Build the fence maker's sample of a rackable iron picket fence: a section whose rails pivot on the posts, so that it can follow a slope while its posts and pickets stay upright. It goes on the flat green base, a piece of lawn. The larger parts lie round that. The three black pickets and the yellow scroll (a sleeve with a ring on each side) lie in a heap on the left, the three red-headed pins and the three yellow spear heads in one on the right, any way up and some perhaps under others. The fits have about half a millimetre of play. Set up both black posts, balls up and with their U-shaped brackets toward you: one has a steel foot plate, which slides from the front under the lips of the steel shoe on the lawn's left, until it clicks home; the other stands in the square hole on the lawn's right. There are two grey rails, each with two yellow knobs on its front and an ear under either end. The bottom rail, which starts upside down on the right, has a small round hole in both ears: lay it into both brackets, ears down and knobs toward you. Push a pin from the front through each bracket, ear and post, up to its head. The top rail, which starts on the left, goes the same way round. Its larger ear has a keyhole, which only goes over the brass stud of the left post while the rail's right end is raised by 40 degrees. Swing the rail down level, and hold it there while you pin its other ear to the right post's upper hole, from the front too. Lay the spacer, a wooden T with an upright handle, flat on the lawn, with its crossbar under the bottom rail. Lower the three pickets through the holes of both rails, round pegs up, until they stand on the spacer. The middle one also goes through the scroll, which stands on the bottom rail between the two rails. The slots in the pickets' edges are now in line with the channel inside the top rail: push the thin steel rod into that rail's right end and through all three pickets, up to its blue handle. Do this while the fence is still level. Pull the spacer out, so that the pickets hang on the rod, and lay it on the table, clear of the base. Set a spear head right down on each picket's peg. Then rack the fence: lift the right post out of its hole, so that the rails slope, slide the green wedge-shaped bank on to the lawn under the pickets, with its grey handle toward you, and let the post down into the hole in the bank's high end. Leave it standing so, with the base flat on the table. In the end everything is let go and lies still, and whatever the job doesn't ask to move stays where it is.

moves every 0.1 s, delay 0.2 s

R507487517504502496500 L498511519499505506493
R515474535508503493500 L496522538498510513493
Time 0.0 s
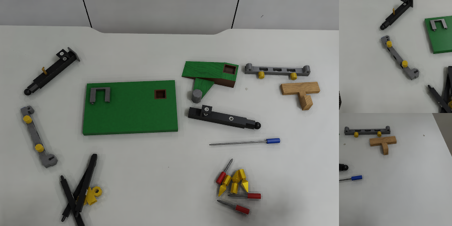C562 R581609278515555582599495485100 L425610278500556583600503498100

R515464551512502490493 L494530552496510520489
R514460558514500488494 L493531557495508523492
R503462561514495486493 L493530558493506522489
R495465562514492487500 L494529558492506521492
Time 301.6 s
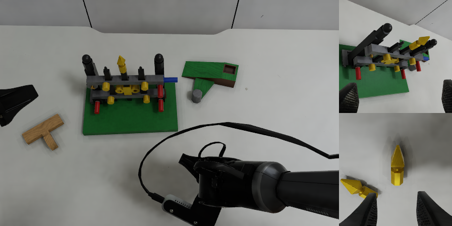C562 R529663298517593532413499549032 L441611318555544571573433485069

R501514505
R501513505
R501510504
R500508503
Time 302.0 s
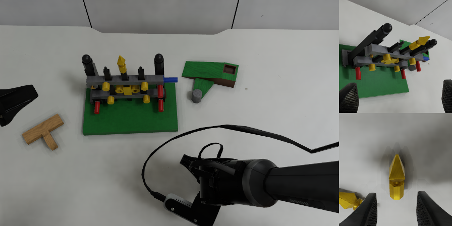C562 R530667299516593532413498549032 L441611318555544571573433485069

R500507502
R501508502
R501508503
R501506502
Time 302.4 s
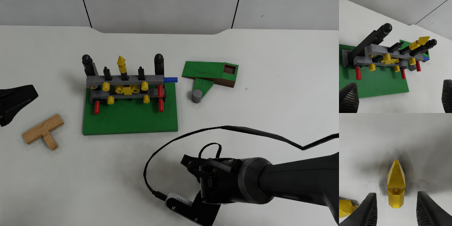C562 R530670300516593532413498549032 L441611318555544571573433485069

R500503501
hold
hold
hold
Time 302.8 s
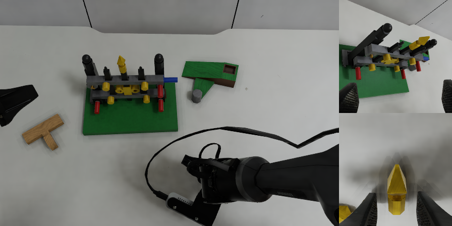C562 R530672301516593532413498549032 L441611318555544571573433485069

R500501500500501500473
R500501500500501500473
R500500500500501500486
R500500500500500500493
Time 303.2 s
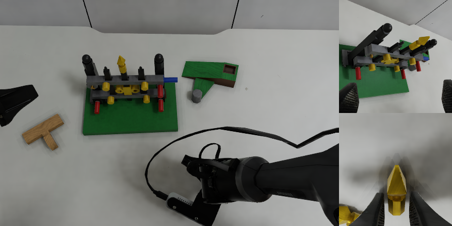C562 R530672301516593532413498549014 L441611318555544571573433485069

R500500500500500500493
R500500500500500500493
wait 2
R500491500
R500482500
R497472504502503504490
R494464508504506509490
R488466514506511516490
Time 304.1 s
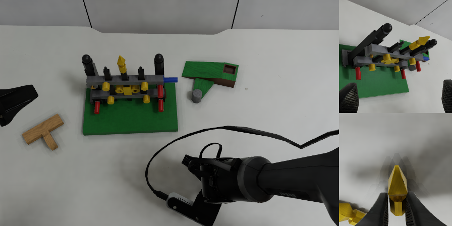C562 R531669301516594532413498550014 L441611318555544571573433485069

R484471517508514520490
R479474521508518525490
R474474523508520530490
R474472525507520532490
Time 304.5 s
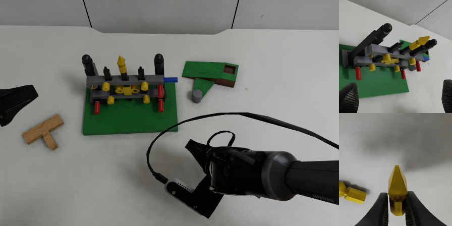C562 R528662304507593536421483559014 L441611318555544571573433485069

R474471526507520533490
R474471526505520533490
R473470526503520533490
R472469527501519534490
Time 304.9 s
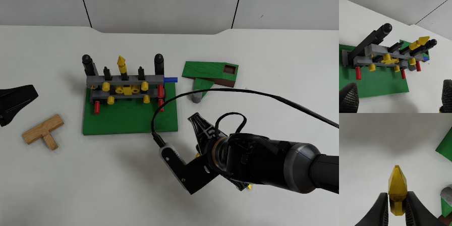C562 R520655312486589544448456573014 L441611318555544571573433485069

R471466528500518535490
R468462531500517536490
R467461532498516537490
R467461532495515538490
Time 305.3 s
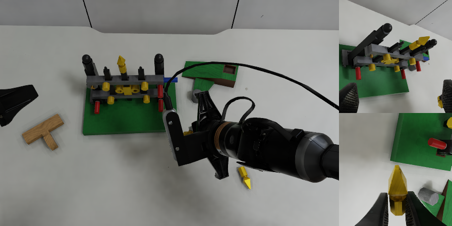C562 R513649320467581549482444581014 L441611318555544571573433485069

R468463531493514538490
R467464530490511537490
R467463530490508536490
R467462531488507537490
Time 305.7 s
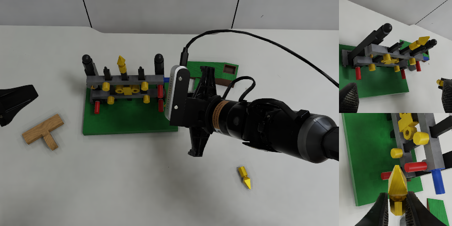C562 R503640330447567553519449584014 L441611318555544571573433485069

R468461530487505536490
R468461530486502536490
R468461530485499536490
R476480521490498526490
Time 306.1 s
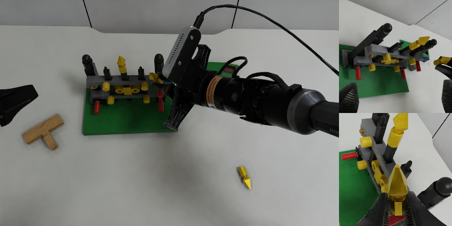C562 R494631340430551550543475586014 L441611318555544571573433485069

R485497513495498517490
R492501506500499508490
R495496505502500505490
R497490503503500503490
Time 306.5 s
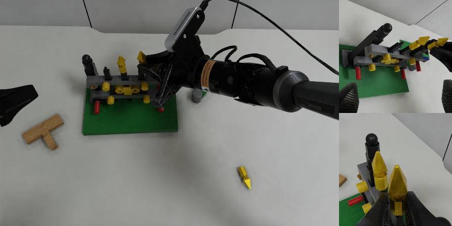C562 R487628347419538544547499588014 L441611318555544571573433485069

R498490503503500502490
R498490503502500502490
R497490502502500502490
R498491502
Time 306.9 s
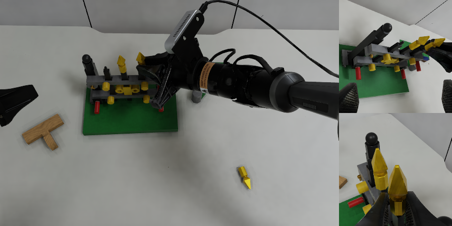C562 R487629347418536544547499588014 L441611318555544571573433485069

R498492502
R499494502
R500495501
R500497500
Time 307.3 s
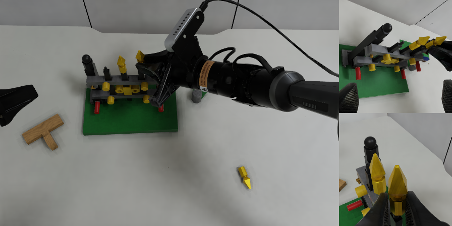C562 R486628348418535545547499588014 L441611318555544571573433485069

hold
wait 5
R499495499499500501490
R498491497499500502490
R498495497
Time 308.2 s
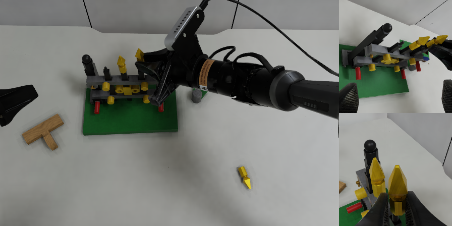C562 R486627348418534545547499588014 L441611318555544571573433485069

R498502498
R498506498
R498510498
R498513498
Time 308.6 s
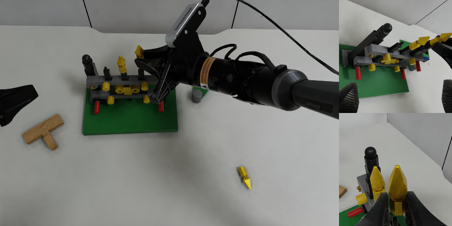C562 R486624348417532546548500588014 L441611318555544571573433485069

R498515498
R499515497
R499513497497499499490
R499512497497499499490
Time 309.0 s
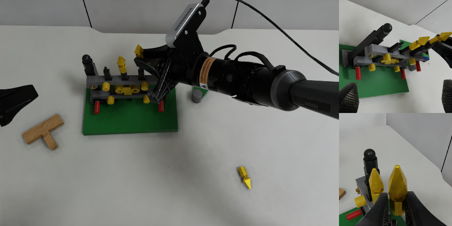C562 R486625348417531546548499588014 L441611318555544571573433485069

R499512497497499499490
R500512497497499498490
R500510497
R500507498
